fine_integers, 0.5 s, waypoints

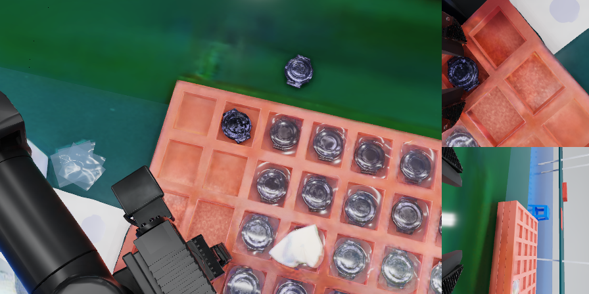R 477 -324 156, 92 28 -29, 28 -96 -3, 82. L 203 59 36, -2 -2 -100, 71 -70 0, 43. Camera 205 19 813, 24 6 -97, 23 -97 0
47728,-32395,15600,-23586,-3058,-17415,8240,20268,5922,3622,28840,12118,-428,4295

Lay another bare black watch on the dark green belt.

47728,-32396,15600,-23586,-3058,-17416,8240,20222,5844,3136,28849,12079,-425,5254
